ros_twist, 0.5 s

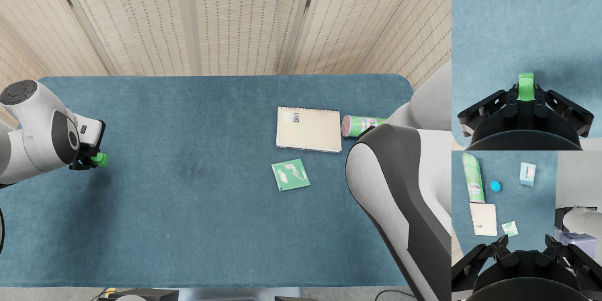R 328 -254 307, -3 1 -100, -100 0 3, 85. L 426 413 85, 0 0 -100, -100 3 0, 30. Camera 138 2 850, 40 3 -92, 6 -100 0

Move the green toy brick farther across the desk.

right_twist: {linear: {x: 0.000, y: 0.000, z: 0.000}, angular: {x: 0.00, y: 0.00, z: 0.00}}
right_gripper: {position: 0.085}
left_twist: {linear: {x: 0.015, y: -0.045, z: 0.002}, angular: {x: 0.00, y: 0.00, z: 0.00}}
left_gripper: {position: 0.000}
